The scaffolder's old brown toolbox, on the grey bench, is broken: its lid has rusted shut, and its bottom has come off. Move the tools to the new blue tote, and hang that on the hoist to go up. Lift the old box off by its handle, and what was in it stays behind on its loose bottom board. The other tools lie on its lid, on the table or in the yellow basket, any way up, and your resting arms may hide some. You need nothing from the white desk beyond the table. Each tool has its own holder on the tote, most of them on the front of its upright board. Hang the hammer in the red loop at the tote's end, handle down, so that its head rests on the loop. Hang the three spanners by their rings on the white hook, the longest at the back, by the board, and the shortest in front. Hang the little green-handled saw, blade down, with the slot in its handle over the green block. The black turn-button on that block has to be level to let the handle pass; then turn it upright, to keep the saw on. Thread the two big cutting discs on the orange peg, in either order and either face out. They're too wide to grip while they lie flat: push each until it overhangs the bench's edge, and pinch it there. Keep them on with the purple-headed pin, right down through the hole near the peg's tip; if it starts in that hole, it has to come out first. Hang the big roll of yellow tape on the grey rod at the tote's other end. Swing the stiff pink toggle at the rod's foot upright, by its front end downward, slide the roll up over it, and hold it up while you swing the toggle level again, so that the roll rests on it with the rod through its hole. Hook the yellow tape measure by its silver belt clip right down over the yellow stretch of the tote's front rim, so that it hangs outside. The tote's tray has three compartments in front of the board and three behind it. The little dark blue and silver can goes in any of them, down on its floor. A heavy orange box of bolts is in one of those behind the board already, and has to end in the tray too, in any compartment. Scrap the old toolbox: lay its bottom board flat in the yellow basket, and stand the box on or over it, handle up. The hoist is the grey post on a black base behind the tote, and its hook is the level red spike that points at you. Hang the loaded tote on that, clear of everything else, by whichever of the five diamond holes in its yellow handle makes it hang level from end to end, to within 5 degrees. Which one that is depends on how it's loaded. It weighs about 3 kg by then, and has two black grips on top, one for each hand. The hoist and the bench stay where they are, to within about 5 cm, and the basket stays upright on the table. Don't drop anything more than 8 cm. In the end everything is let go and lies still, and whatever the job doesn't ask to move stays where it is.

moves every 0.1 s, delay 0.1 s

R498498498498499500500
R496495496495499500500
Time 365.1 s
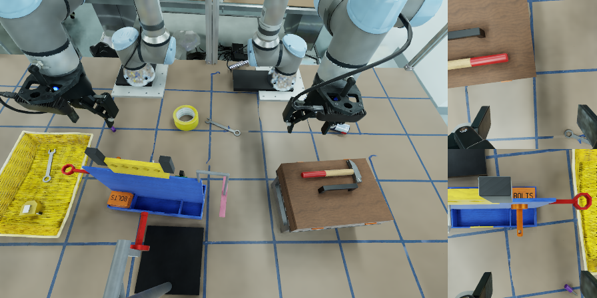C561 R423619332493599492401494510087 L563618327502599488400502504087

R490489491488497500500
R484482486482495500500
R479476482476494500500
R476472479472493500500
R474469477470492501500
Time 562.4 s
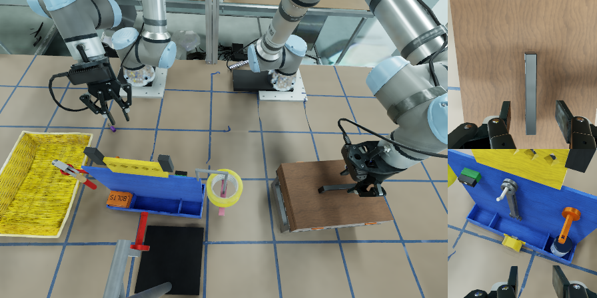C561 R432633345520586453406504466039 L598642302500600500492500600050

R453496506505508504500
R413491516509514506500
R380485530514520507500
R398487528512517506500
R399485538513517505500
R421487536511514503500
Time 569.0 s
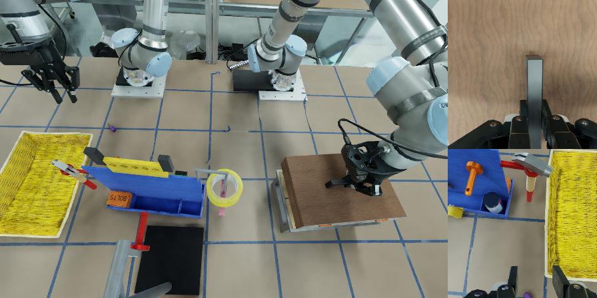C561 R391627358503594466400500491039 L598641302500600501492499600015

L469443535500512498490
L459442545499515497490
L452441553499518497490
L461456544499514497490
L459456547500515497490
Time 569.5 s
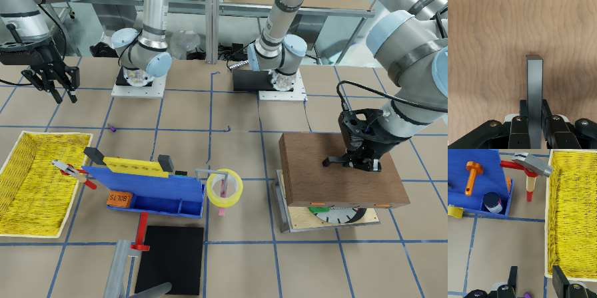C561 R391627358503594466400500491039 L589624312502600500504500600015

L458455549500516497490
L453450554500518497490
L462460544500515498490
L473471532500510498490
L484483519500506499490
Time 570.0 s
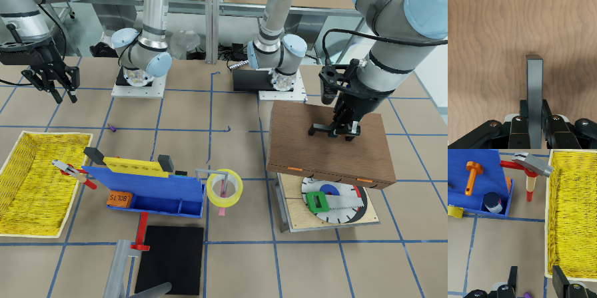C561 R391627358503594466400500491039 L577611327505600500520499598015

L492491510500503499490
L496495505
L498497503
L498498502
L499498501
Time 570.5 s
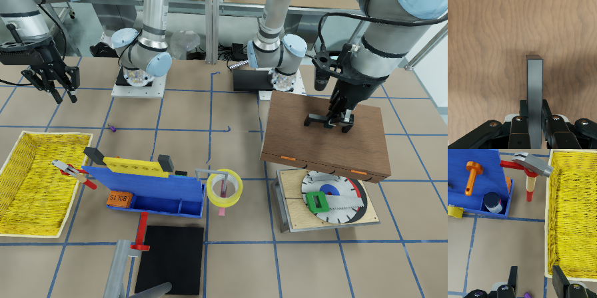C561 R391627358503594466400500491039 L574608330506600500524499597015

L499498501
L499498501
L499498501
L499498501
L499498501
hold
L493503501
L475514503500502501490
L448531509499504501490
L416551519499506502490
L385571535500508502490
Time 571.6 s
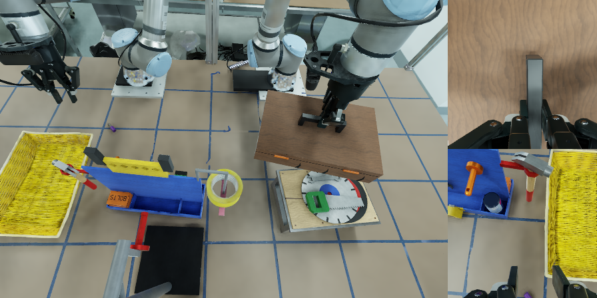C561 R391627358503594466400500491039 L569611331505600499526499597015

L403560532500507502490
L387572551500509502490
L417554541500507501490
L400569564500508502490
L425553552500506501490
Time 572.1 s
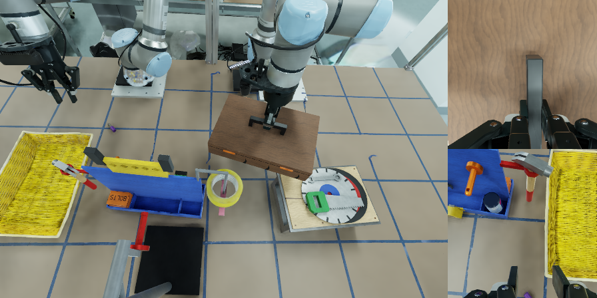C561 R391627358503594466400500491039 L538629343504600499534500594015

L408569578501508502490
L431553563501506501490
L419567590501508502490
L440552572501506501490
L434564598501508502490
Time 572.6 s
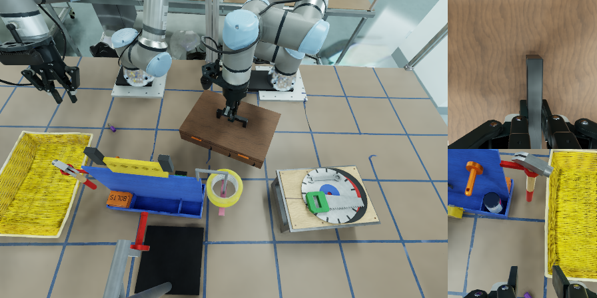C561 R391627358503594466400500491039 L514647363502600499541500591015

L452549577500506501490
L451559599501508501490
L456563612501509501490
L467551592501507501490
L474550596501507501490
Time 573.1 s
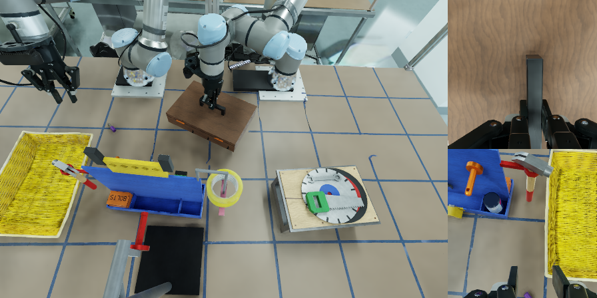C561 R391627358503594466400500491039 L498664391501600499548500588015

L482544587501506501490
L488536572501505501490
L493525551501503501490
L497516532
L499509517
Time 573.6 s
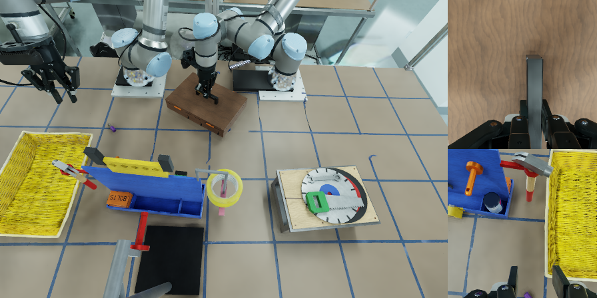C561 R391627358503594466400500491039 L493676415500600500553500585015

L499505508
L500503504
L500502502
hold
hold
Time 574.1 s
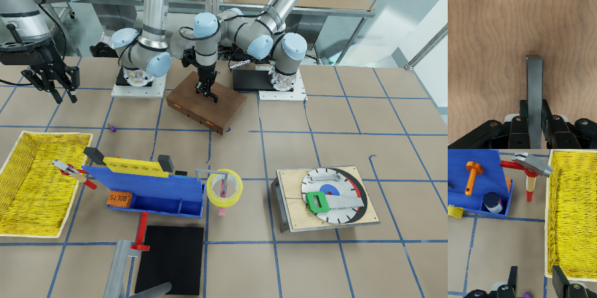C561 R391627358503594466400500491039 L492678418500600500553500585015

hold
L500502500
L500503500
L500506500
L500508500
L500509500
L500508500
L500508500
L500507500
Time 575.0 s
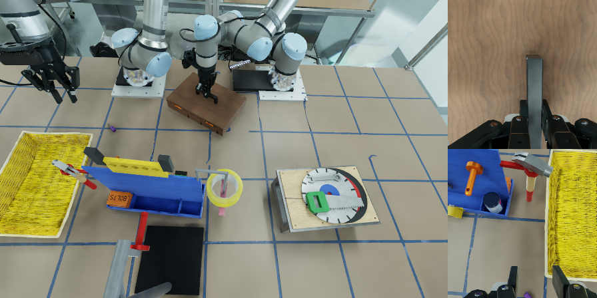C561 R391627358503594466400500491039 L492680418500600500553500585015

L500507500
L500507500
L500507500
L500506500
L500505500
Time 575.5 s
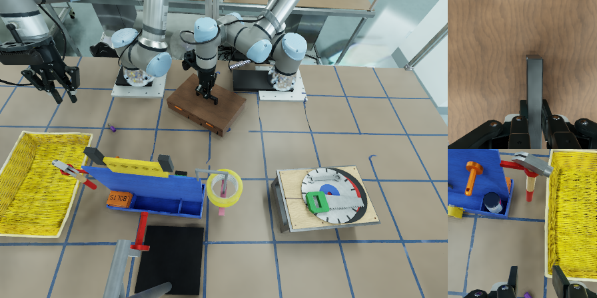C561 R391627358503594466400500491039 L492682418500600500553500585015

L500505500
L500505500
L500505500
L500505500
L500505500
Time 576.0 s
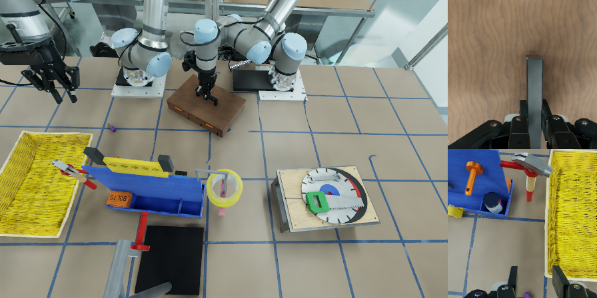C561 R391627358503594466400500491039 L492683418500600500553500585015

L500505500
L500505500
L500505500
L500505500
L500504500
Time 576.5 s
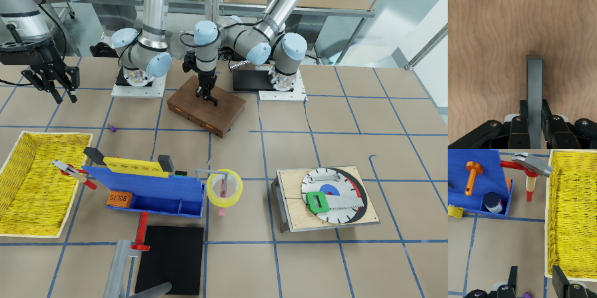C561 R391627358503594466400500491039 L492684418500600500553500585015

L500503500
hold
hold
L500500500500500499535
L501500500500500499535
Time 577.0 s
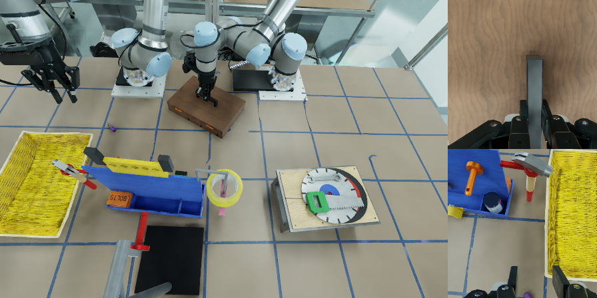C561 R391627358503594466400500491039 L492685418500600500553500585015

L501492500500500500535
L500485499500500500535
L500463499499500500525
L500444499499500500509
L500449499
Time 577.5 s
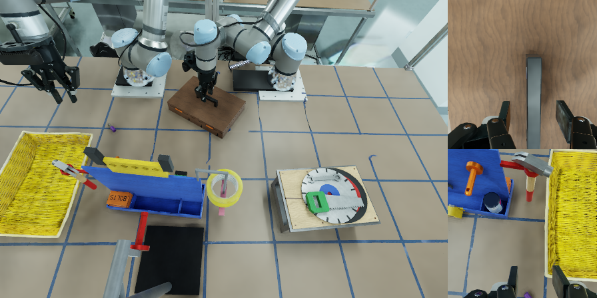C561 R391627358503594466400500491039 L492682418500600501553499585050

L500461499
L501476500
L501487500
L500493500
L500496499
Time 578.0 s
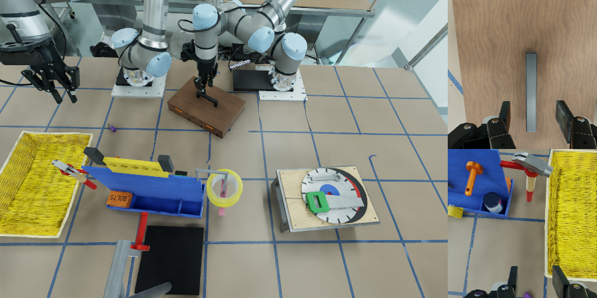C561 R391627358503594466400500491039 L492671418500600500553500585050

L500497499
L500498499
L500498499
L500498499
L500498499
L500498499
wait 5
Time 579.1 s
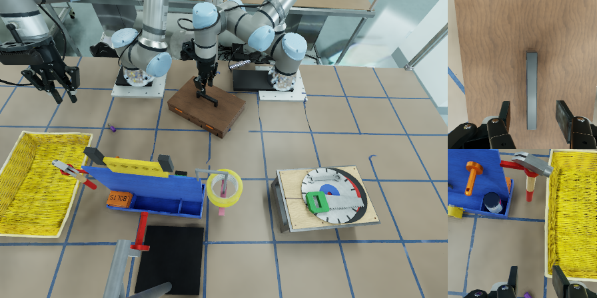C561 R391627358503594466400500491039 L492670418500600500553500585050

hold
L501500499
L501500497501497500500
L502499492501493500500
L503499486501488500500
L503498479501483501500
L505497472501478501500
L507496466501473501500
L509496460502467501500
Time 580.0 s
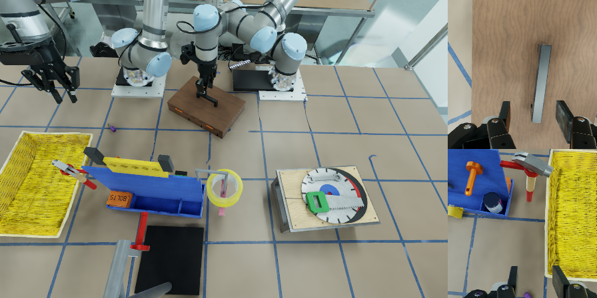C561 R391627358503594466400500491039 L493670413500600500542500591050

L512495454502463501500
L515494449503458501500
L518494444503454501500
L522493439503451501500
L526493436503447500500
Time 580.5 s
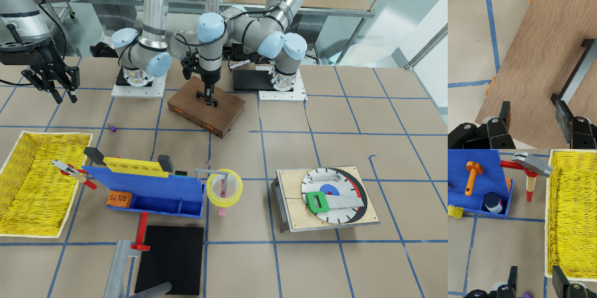C561 R391627358503594466400500491039 L497668399498600502503498600050

L530492433503444500500
L535492430504442500500
L540492428504439501500
L545492427504437501500
L550492427504436501500
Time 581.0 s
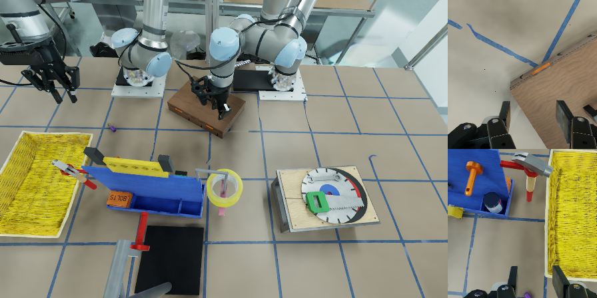C561 R391627358503594466400500491039 L505665378496600504448495585050

L555492427504435501500
L560492428505434501500
L564492429505433501500
L568492431506433501500
L572492434506433501500
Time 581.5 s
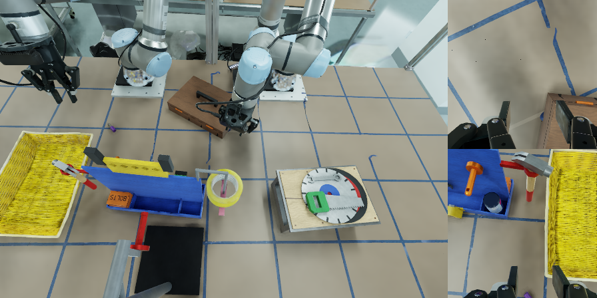C561 R391627358503594466400500491039 L522662356493600504406492533050

L576492437506433501500
L578492441506434501500
L581492445506435501500
L582493449506436502500
L582493453506438502500
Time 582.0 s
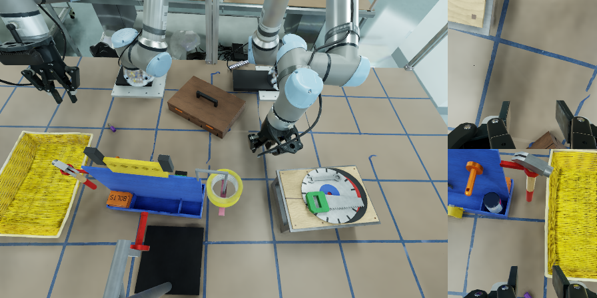C561 R391627358503594466400500491039 L544660337489599504407491464050

L582494458506440502500
L581494462506443502500
L579495467506446502500
L576495471506449502500
L572495476505452502500
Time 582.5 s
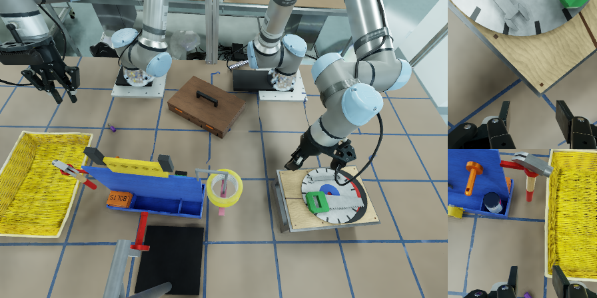C561 R391627358503594466400500491039 L568657324486599502445494417050

L568496479505456502500
L562497483505460502500
L556497486504464502500
L549498489504469502500
L541498492503474502500
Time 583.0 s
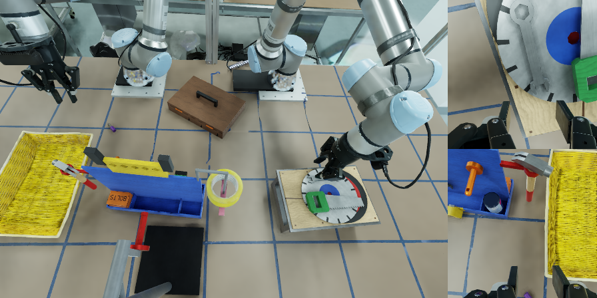C561 R391627358503594466400500491039 L588656318484599500487498401050

L533499494502480501500
L523500496502486501500
L515500497501491501500
L508501498501495501500
L504501499501497501500
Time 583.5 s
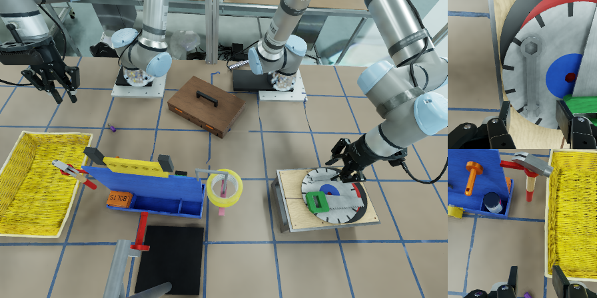C561 R391627358503594466400500491039 L597655316483599499507500400050

L502501499
hold
hold
hold
hold
